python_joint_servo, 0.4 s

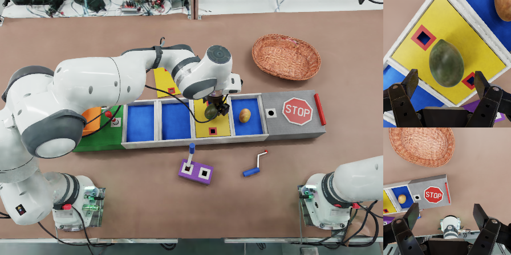R joints 1 0 -6 -87 1 82 4, 529 -562 483, -11 0 -99, -12 -99 1, 85. L joints -55 30 -8 -96 4 127 -19, 327 -62 157, 0 0 -100, -69 -72 0, 78. Camera -80 9 1036, 34 2 -94, -1 -100 -2
right.servo_j([0.015, 0.001, -0.105, -1.517, 0.014, 1.431, 0.067])
right.gripper.move(0.085)
left.servo_j([-0.960, 0.518, -0.138, -1.678, 0.074, 2.212, -0.340])
left.gripper.move(0.078)

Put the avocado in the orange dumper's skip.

left.servo_j([-0.963, 0.562, -0.133, -1.690, 0.084, 2.268, -0.347])
